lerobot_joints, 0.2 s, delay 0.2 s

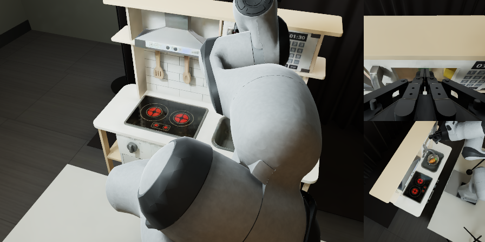R joints 29 -57 -40 -152 -49 152 -25, 468 -92 424, 80 2 -60, 2 -100 -1, 1. Camera -378 -174 822, 71 26 -66, 35 -94 0
{"j1.pos": 28.9, "j2.pos": -56.9, "j3.pos": -40.2, "j4.pos": -151.7, "j5.pos": -49.1, "j6.pos": 152.4, "j7.pos": -24.7, "grip.pos": 1}

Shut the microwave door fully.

{"j1.pos": 26.1, "j2.pos": -65.7, "j3.pos": -36.5, "j4.pos": -155.7, "j5.pos": -47.5, "j6.pos": 146.3, "j7.pos": -26.0, "grip.pos": 50}
